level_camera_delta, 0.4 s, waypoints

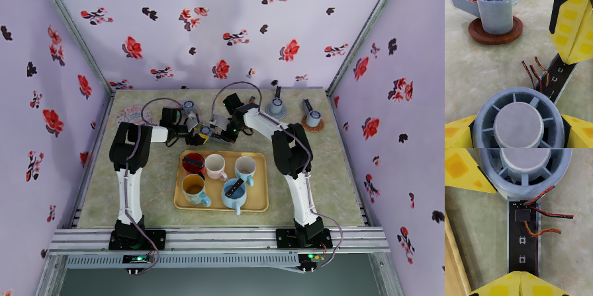R 15 907 592, -38 92 14, 33 -1 94, 0. L -74 915 624, 88 41 24, 27 -1 -96, 59. Camera 960, 1 86 51, 100 -1 0

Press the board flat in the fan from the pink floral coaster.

R501507499500500500500 L500500500500500500460
